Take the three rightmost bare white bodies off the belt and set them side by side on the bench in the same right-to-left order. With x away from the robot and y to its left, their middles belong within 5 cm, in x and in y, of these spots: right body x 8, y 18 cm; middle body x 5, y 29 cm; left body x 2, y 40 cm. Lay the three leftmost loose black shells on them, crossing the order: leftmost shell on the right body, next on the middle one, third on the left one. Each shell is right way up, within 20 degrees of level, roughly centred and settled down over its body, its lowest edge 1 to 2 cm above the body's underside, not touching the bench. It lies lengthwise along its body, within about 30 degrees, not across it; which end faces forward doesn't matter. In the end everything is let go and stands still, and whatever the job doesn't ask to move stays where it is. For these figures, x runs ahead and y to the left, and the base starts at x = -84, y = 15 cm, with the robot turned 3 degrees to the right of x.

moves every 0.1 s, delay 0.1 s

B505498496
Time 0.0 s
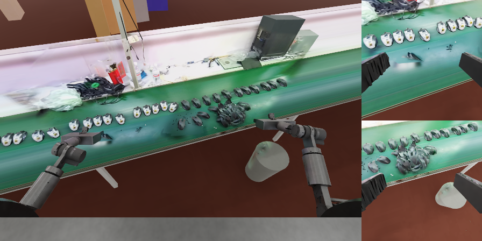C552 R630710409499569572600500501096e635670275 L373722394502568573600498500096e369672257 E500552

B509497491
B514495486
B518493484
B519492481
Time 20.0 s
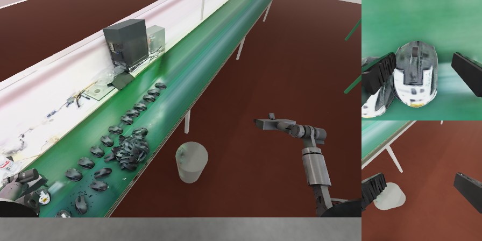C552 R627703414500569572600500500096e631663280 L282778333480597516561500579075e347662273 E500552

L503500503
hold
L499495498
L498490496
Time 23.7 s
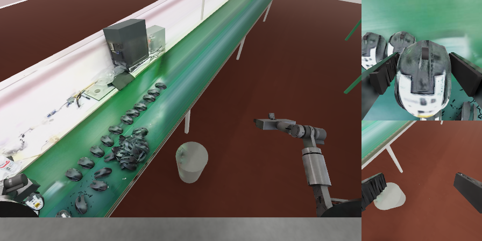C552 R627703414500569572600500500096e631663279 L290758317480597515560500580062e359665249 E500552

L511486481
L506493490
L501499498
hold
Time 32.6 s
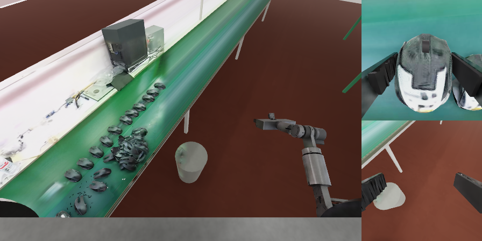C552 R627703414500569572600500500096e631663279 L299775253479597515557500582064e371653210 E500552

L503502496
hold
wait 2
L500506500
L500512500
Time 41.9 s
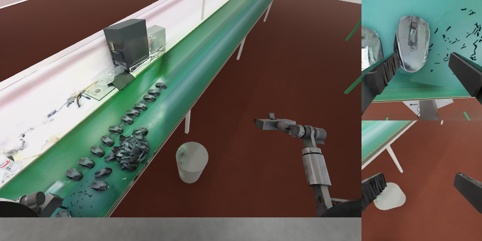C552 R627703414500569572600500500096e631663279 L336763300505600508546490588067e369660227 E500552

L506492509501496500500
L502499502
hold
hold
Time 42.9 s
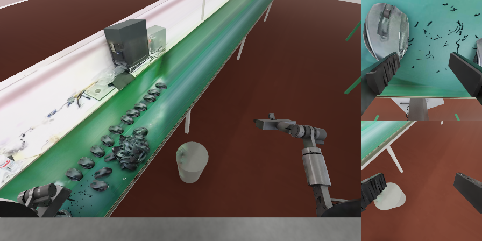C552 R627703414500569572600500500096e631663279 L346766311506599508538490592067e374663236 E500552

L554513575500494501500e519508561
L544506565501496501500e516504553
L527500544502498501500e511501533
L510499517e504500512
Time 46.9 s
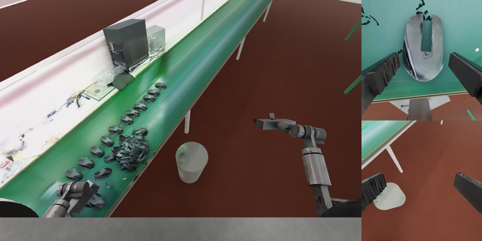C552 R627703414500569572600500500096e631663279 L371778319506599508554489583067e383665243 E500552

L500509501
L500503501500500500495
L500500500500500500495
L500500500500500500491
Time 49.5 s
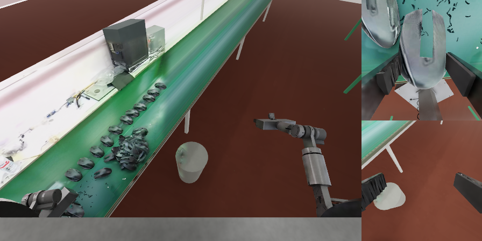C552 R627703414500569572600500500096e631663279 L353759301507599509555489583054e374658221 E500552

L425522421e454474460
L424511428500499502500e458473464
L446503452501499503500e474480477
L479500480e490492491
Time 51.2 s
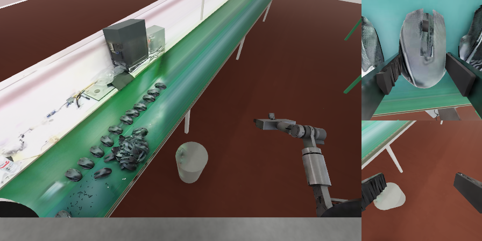C552 R627703414500569572600500500096e631663279 L322776269506599509553489584054e356651211 E500552

L500500500500500500513
hold
hold
hold
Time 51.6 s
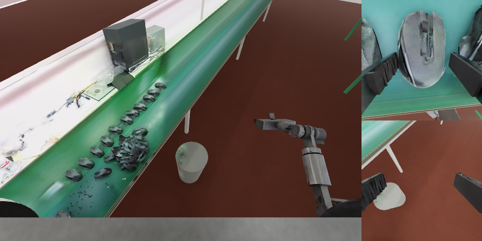C552 R627703414500569572600500500096e631663279 L322776269506599509553489584067e357651211 E500552

hold
L501486502
L502472504
L508468517500491500500
L515467530500483500500
L519467537500482500500
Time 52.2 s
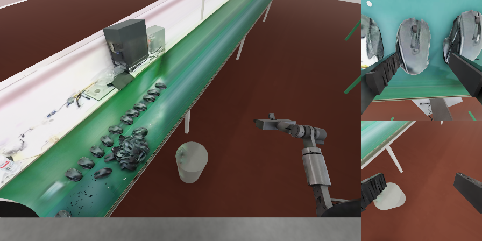C552 R627703414500569572600500500096e631663279 L324765275505599509545490589067e360650209 E500552

L519468539500482500500
L516474534501486500500
L514479527501489500500
L508489514501494500500
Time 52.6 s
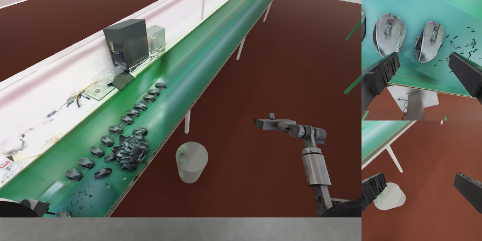C552 R627703414500569572600500500096e631663279 L332752289503600509522490597067e369655214 E500552

L502498504
hold
hold
L501504503499498500500e501502505
L505513513499494500500e506508517
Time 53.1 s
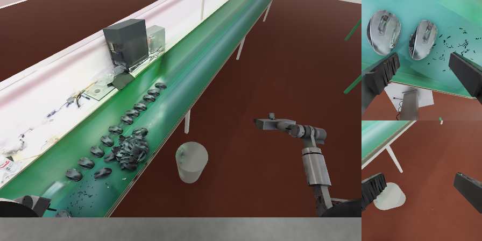C552 R627703414500569572600500500096e631663279 L333751291502599510518490598067e372657218 E500552

L511523528499490500500e511514531
L519531542499486500500e515518545
L526533555499484500500e519518557
L532531564499484499500e521516566
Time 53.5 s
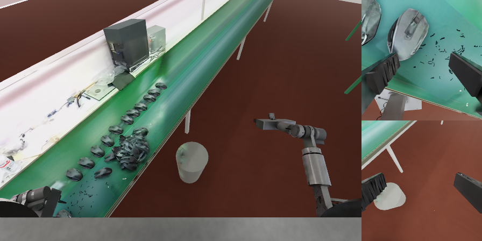C552 R627703414500569572600500500096e631663279 L339762305500600508500492600067e377662233 E500552

L537526573500485500500e522511571
L540518578500486500500e522505573
L541509578501487500500e521499570
L538502574502489500500e518494563
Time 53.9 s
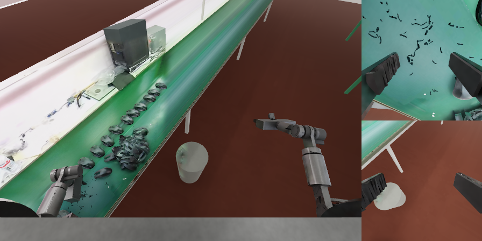C552 R627703414500569572600500500096e631663279 L356773336498600507477493597067e387666262 E500552

L533496564503492500500e515491553
L525493550503495500500e511491539
L516495529501497500500e506494523
L505498511e502498509
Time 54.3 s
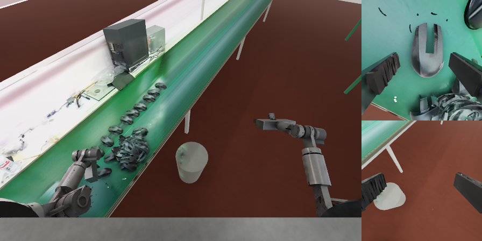C552 R627703414500569572600500500096e631663279 L369772360497599510466490594067e393663282 E500552

L501499502
hold
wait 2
L499506500
L498512499
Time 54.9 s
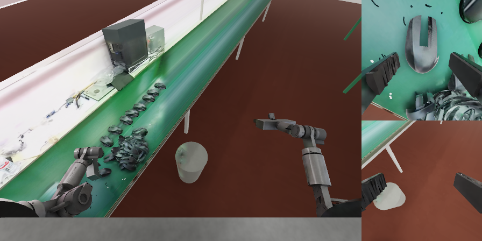C552 R627703414500569572600500500096e631663279 L369772362497599510465490593067e393663285 E500552

L497513499
L498509500
L499509500
L500512500
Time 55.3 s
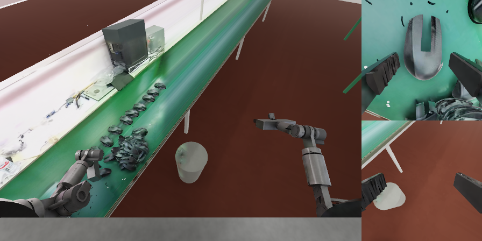C552 R627703414500569572600500500096e631663279 L369778362497599510465490593067e390663287 E500552

L499512500
L499509500
L500503500500499500495
L500500500500499500495
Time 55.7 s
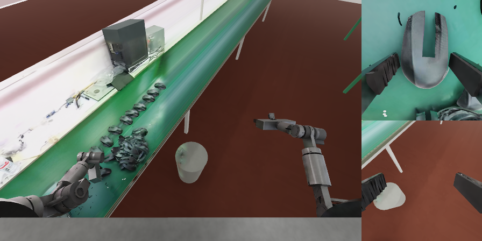C552 R627703414500569572600500500096e631663279 L369781362497599510465490593064e389662289 E500552

L500500501500500500491
L500500501500500500491
L500499500500500500491
L500499500500500500491
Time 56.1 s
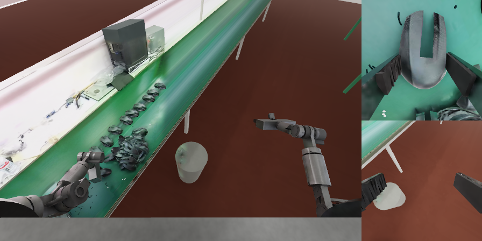C552 R627703414500569572600500500096e631663279 L368781362497599510465490593054e389662289 E500552

L500500500500500500491
L500500500500500500495
L500500500500500500495
L500487500500500500495
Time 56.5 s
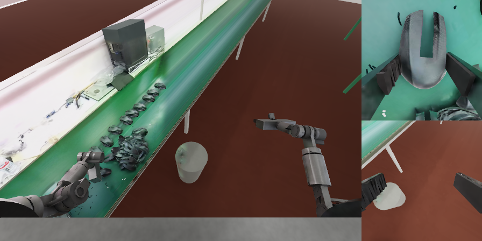C552 R627703414500569572600500500096e631663279 L369781362497599510465490593054e389662288 E500552

L500475500500500500505
L495469489501504500500
L489464478501509500500
L485467470500512500500
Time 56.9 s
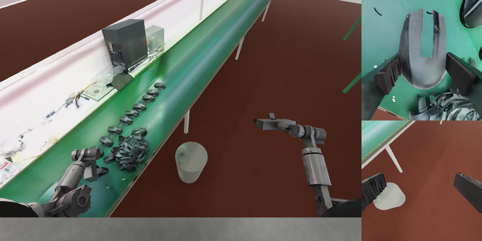C552 R627703414500569572600500500096e631663279 L367769359497599510469489595054e392664280 E500552

L483471466500513500500
L482472465500513500500
L482472465500513500500
L481472465500513500500
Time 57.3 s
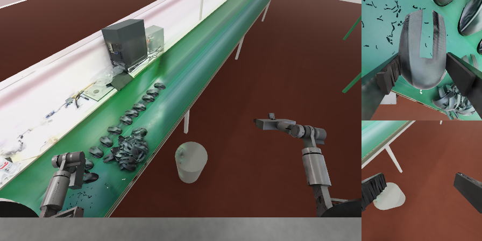C552 R627703414500569572600500500096e631663279 L359756344500599510489490599054e390666263 E500552

L481471465500513501500
L481471465500513501500
L481472465500513500500
L480471465500513500500
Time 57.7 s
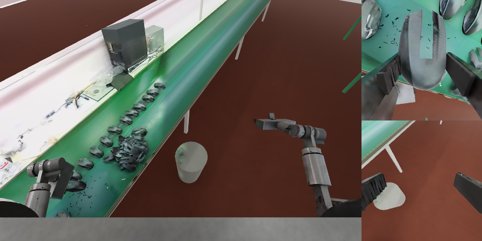C552 R627703414500569572600500500096e631663279 L351743329502599510510490599054e383666248 E500552

L481471465500513500500
L484477472500510501500
L487483478500508501500
L494492489500505500500
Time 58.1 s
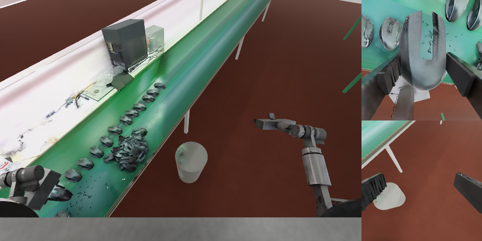C552 R627703414500569572600500500096e631663279 L343730314504599510529489595054e375663235 E500552

L498498497
hold
hold
hold
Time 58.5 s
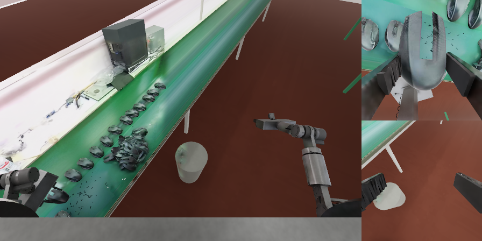C552 R627703414500569572600500500096e631663279 L342730314504599510530489595054e373663233 E500552

L499505497500501500500e499499498
L495518487499504498500e494497489
L490532471498508497500e488493479
L483543456499511497500e484488470
L476548443499511496500e480484464
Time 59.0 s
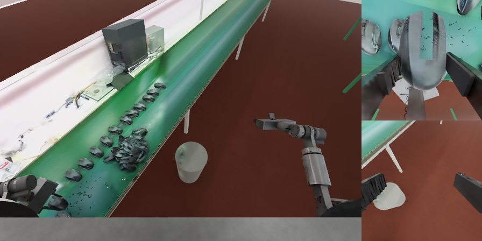C552 R627703414500569572600500500096e631663279 L339741305508599509539489591054e370660227 E500552

L468547430499509497500e477481463
L462542423500507499500e478477462
L457534419500505501500e478476464
L454524421500503503500e480476468
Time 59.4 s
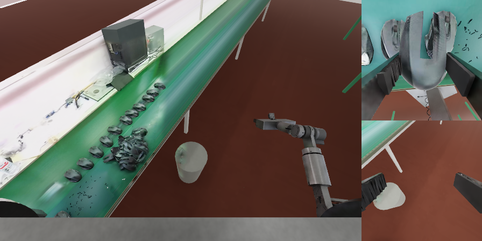C552 R627703414500569572600500500096e631663279 L325761275512599508551486585053e361652211 E500552

L456515429500501504500e483478473
L464508444500500505500e487482480
L478503466499500503500e493489488
L493500487e497496497
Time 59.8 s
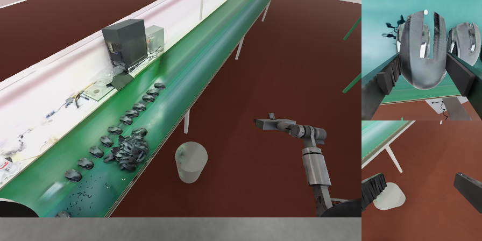C552 R627703414500569572600500500096e631663279 L308767248506599509553489584054e354643200 E500552

L499499499
hold
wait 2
L499506500
L499512500500499500500
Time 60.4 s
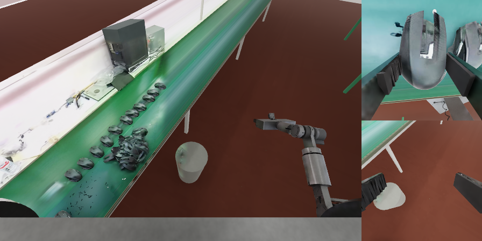C552 R627703414500569572600500500096e631663279 L307767247506599508553490584054e353643200 E500552

L500513502
L500509502
L500509501
L500512501
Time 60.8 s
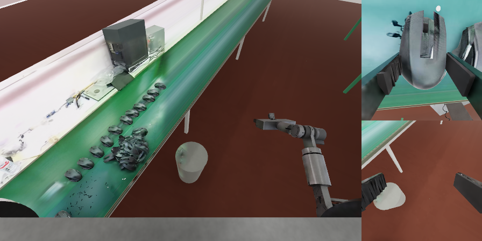C552 R627703414500569572600500500096e631663279 L306772247506599508552490585054e353645203 E500552

L499513501500499500500
L499509501
L500503501501500500514
L500501501500500500513
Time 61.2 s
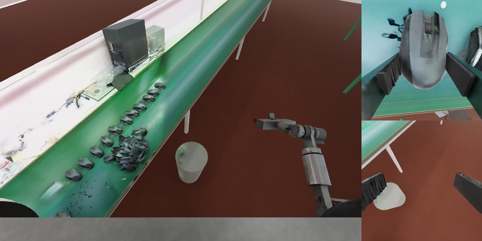C552 R627703414500569572600500500096e631663279 L306776247506599509552489585063e352647206 E500552

hold
hold
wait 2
L500489500500500500505
L501479499500500500505
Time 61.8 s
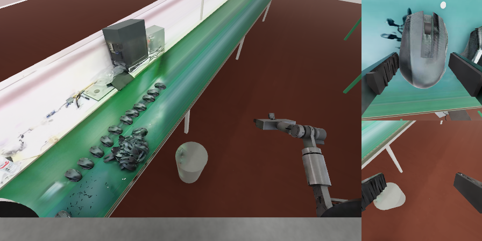C552 R627703414500569572600500500096e631663279 L306774248506599508552490585070e353646204 E500552

L504469492500500500511
L506461487500500500510
L507461482500500501511
L509462481500500500509
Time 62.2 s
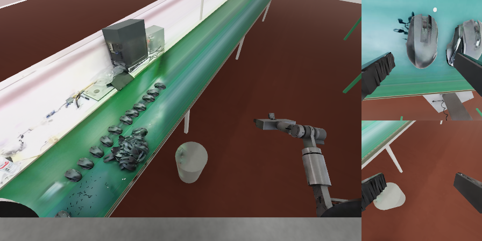C552 R627703414500569572600500500096e631663279 L308761244506599509552489585085e355640196 E500552

L508470484500500500507
L505477488500500500505
L503489493
L500498498
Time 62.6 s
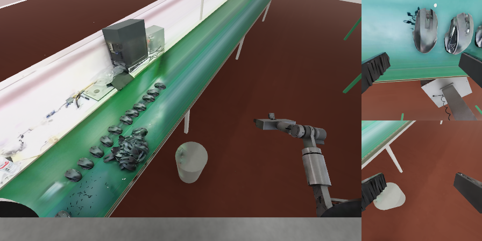C552 R627703414500569572600500500096e631663279 L311749238506599509552489585095e359632187 E500552

hold
hold
hold
hold
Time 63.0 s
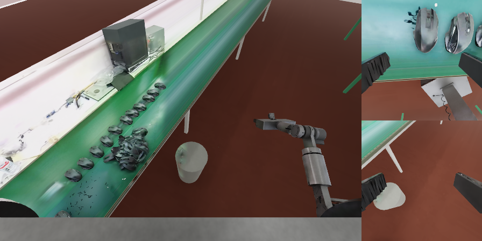C552 R627703414500569572600500500096e631663279 L311749238506599509552489585095e359631186 E500552

hold
hold
hold
hold
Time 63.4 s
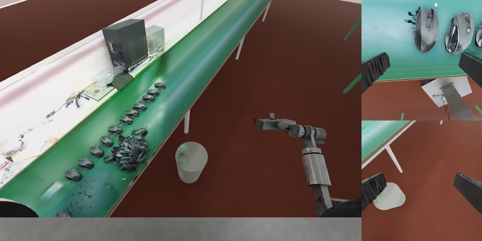C552 R627703414500569572600500500096e631663279 L311749238506599509552489585095e359631186 E500552

hold
hold
hold
hold
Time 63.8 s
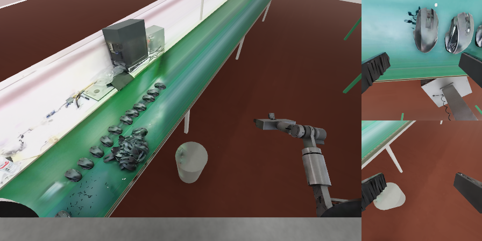C552 R627703414500569572600500500096e631663279 L311749238506599509552489585095e359631186 E500552

done
